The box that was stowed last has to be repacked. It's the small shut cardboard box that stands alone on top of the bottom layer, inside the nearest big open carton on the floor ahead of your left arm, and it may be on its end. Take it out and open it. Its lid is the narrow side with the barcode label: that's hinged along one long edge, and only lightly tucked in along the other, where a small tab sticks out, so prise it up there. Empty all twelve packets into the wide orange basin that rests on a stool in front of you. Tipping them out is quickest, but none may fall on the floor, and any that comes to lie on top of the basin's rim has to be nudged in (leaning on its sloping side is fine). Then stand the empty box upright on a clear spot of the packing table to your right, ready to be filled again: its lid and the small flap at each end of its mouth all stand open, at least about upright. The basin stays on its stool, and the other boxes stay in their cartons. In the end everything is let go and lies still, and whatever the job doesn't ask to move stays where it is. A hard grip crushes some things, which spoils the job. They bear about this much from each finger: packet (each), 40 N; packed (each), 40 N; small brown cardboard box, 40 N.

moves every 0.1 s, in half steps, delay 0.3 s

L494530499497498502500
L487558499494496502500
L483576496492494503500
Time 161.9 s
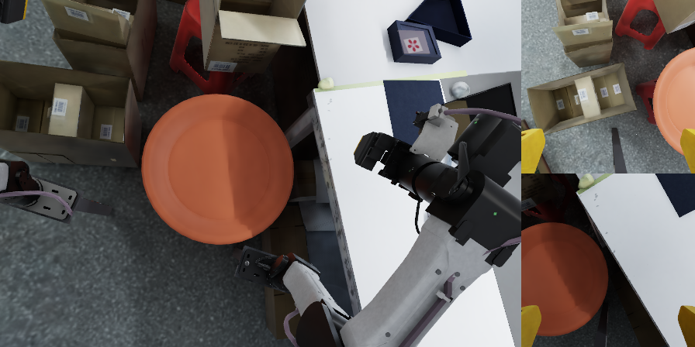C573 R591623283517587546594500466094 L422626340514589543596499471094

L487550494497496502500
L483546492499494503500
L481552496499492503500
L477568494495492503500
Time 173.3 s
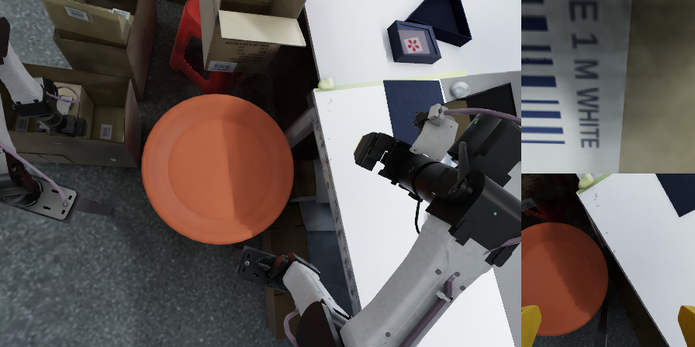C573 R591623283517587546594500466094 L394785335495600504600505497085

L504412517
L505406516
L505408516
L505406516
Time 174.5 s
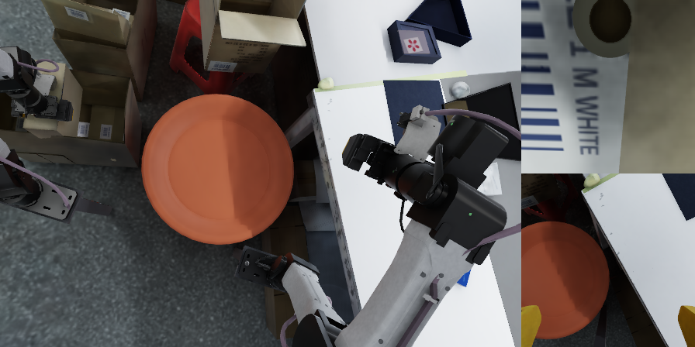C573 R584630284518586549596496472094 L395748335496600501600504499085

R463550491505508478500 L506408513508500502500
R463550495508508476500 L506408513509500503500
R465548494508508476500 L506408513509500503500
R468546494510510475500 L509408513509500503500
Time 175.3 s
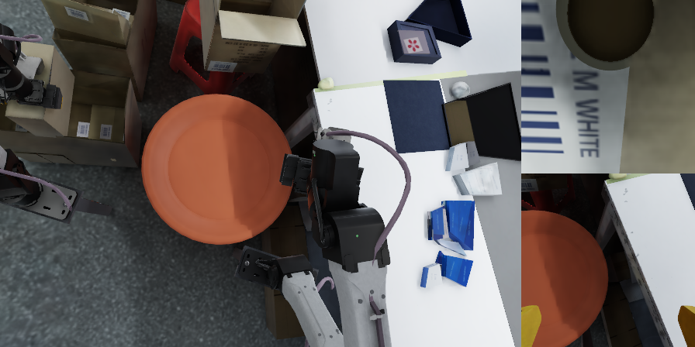C573 R564649283530578556595476483094 L397724334496600500600504498085

R471538495518510476500 L528410532514500503500
R470540493519510478500 L541408550522502500500
R466540491521510477500 L555410548522500500500
R465536489522508479500 L561414539519500497500
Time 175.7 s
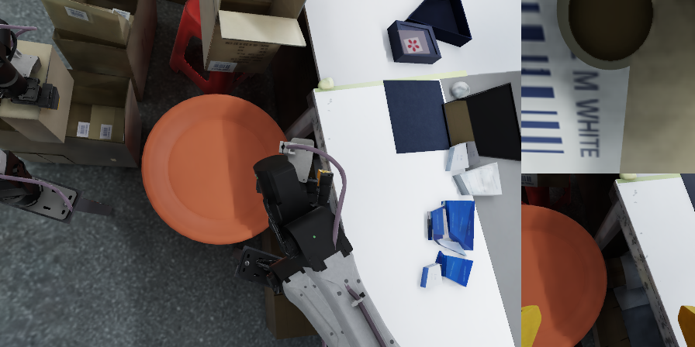C573 R555658281537571560592465485094 L400714329496600492600503497085

R466532488523508480500 L571428528515500493500
R466532484524508482500 L579436523514500489500
R461534484525506484500 L591440523512500485500
R459536484526504485500 L596444517511502481500
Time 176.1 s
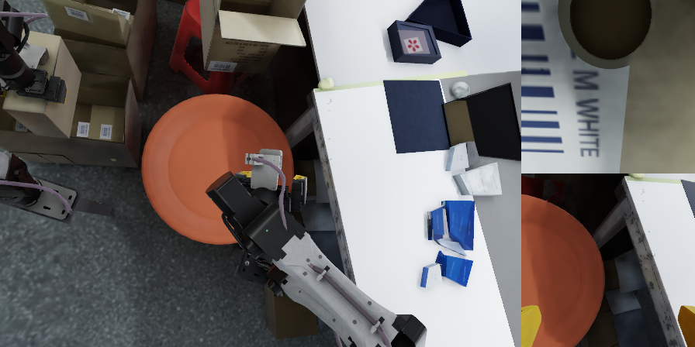C573 R546669278545564563587452487094 L410705330495600493600504494085

R458534482526502485500 L601450513509502477500
R456534483526502488500 L603454508507502474500
R469518492524502497500 L579458511509500477500
R461516494526500500500 L580462510507500474500
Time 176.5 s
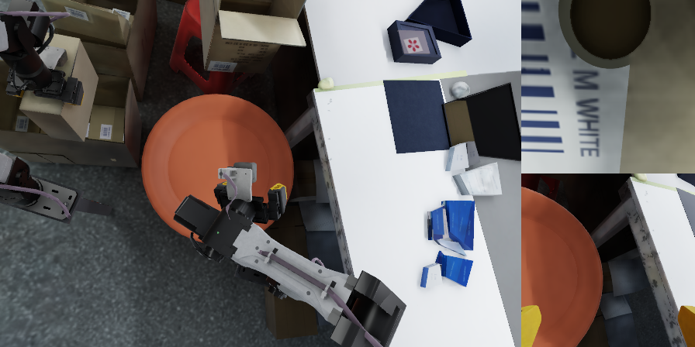C573 R539676274550556566581442487094 L421702328500600490600500491085

R449518495524498497500 L589462505504502473500
R437530491522496493500 L606462498502506470500
R447518496522496500500 L588464503502504473500
R446518494521496503500 L587466499499504472500
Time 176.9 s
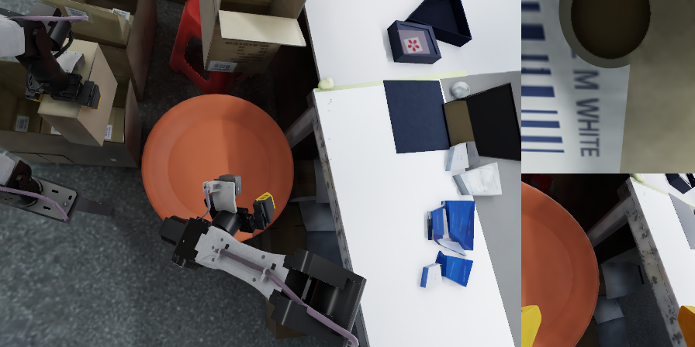C573 R535683270555548568574435485094 L431701326507599487599492490085

R442524492521494499500 L594468494496504472500
R432536487520492494500 L607472486492508469500
R449526490516494499500 L589472490494506473500
R450526492514494500500 L592472491495504470500
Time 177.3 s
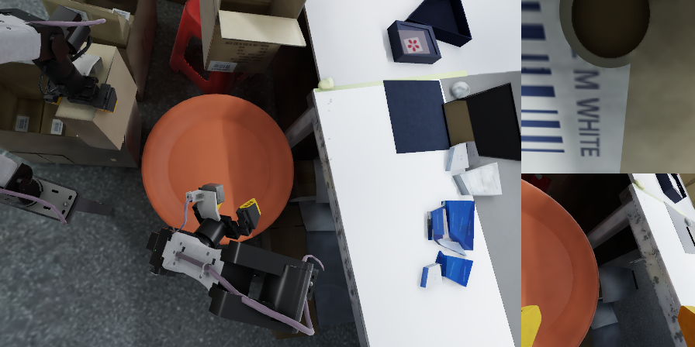C573 R528688268557540572570430484094 L442700324514598485598484486085

R447530489513494499500 L599470491494504468500
R440542484513492494500 L613470484492508465500
R456532488511494498500 L596470490494506468500
R465528494510496501500 L598472489494504468500
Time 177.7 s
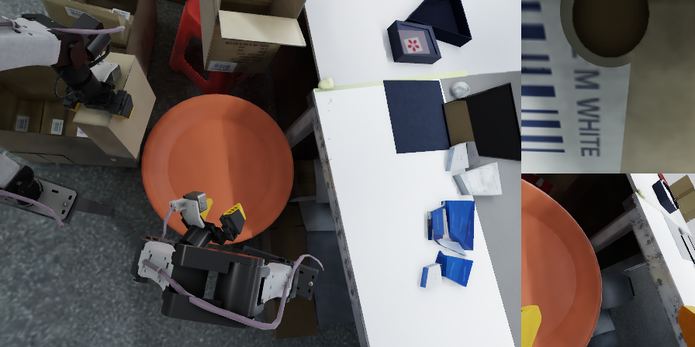C573 R520695265557532576564426483094 L454700319521595477595475484085

R467528497509496499500 L603476486491506468500
R465536497508496497500 L617480482489508464500
R472526497506496498500 L595474484490506466500
R478522502507496500500 L593474483490506466500
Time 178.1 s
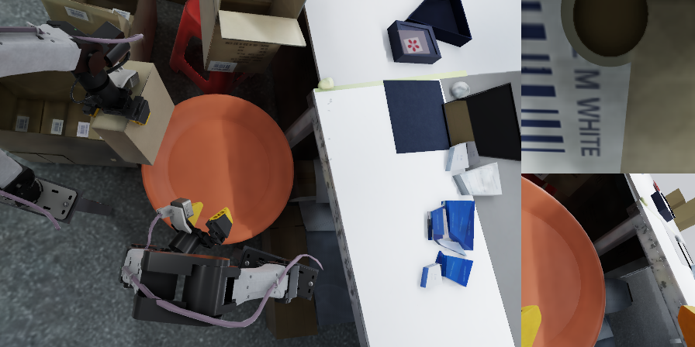C573 R515700264557527578562423481094 L465702317528592473592467482085

R484522508506496501500 L602478482489506464500
R486526511504494500500 L618484476488510463500
R486520511506494501500 L595476477486508466500
R486518519506494501500 L594474475486508466500
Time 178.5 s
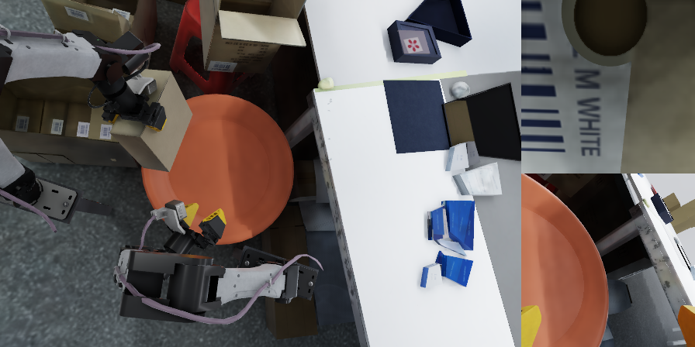C573 R514704264557525578560422481094 L473704314534589469589460481085

R489520524504494502500 L602476477486508464500
R493524530504494502500 L619480474484512460500
R495516525503494501500 L597470473484510465500
R498514523502494496500 L595470470483510466500
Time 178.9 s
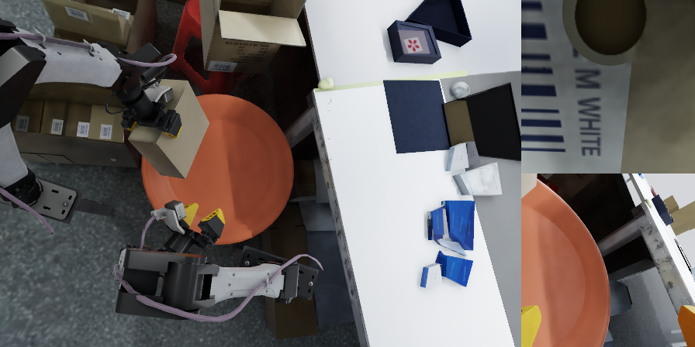C573 R513707265557524579560423480094 L484709312539585465586452480085

R499516524502494496500 L602472470483510463500
R503520527501494494500 L614474470482512461500
R502514522501494494500 L596466469482512464500
R501510521503494493500 L585460469481512467500
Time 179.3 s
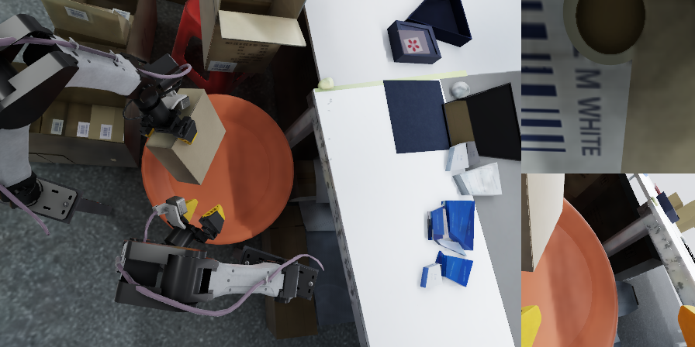C573 R514711268556526578562424480094 L496713308546579459580444480085

R502508518503494493500 L581458474483510466500
R502510518503494493500 L580458477486510466500
R501508516502494496500 L574454474487512468500
R500508514502494496500 L565452475486512471500
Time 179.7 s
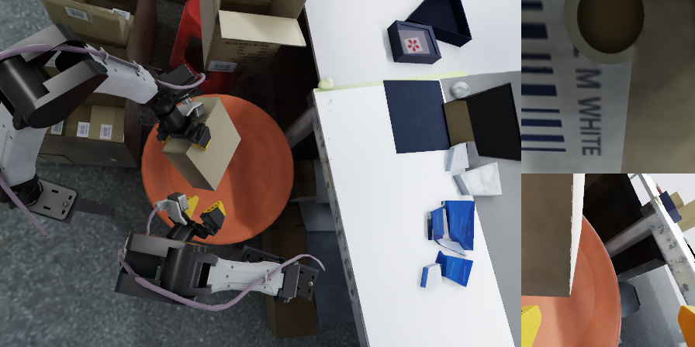C573 R514713270557525578562424480094 L504716306549575455577439481085

R500506512501494494500 L560450478488510470500
R502504511501494494500 L557448482488510470500
R502504511501494494500 L557448482489510472500
R503504512503494493500 L556450480489512472500
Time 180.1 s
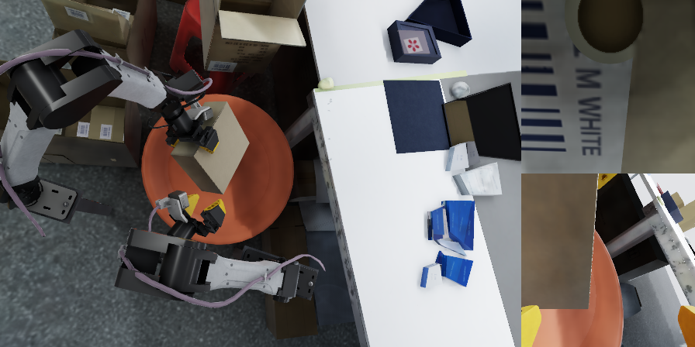C573 R514714271556525579562424480094 L509718304551572453574435482085

R503504512503496493500 L558450479489512472500
R505504511502496496500 L554446480489512472500
R501504509502496496500 L547444481490512473500
R500502507502494496500 L544442484492510472500
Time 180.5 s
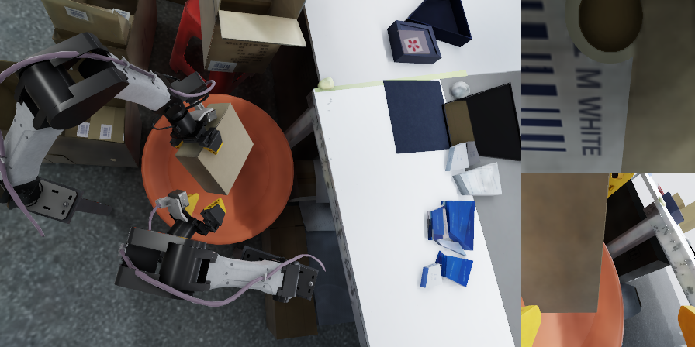C573 R515714272556525579562424480094 L511719303552570451573434482085

R500500507502494496500 L542442485493510474500
R500500507502494496500 L540442484491510475500
R502500506502496496500 L536444482492512477500
R502500503 L532446484492510477500
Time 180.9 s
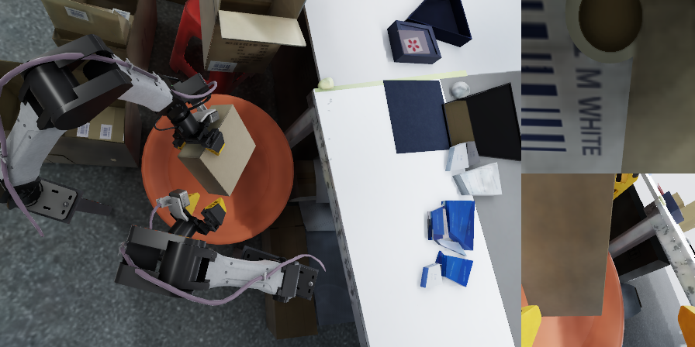C573 R514715272556525579562424481094 L513719304553569451571432483085

L525454487493508481500
L516462492495506484500
L513468499497504488500
L511474502501504490500
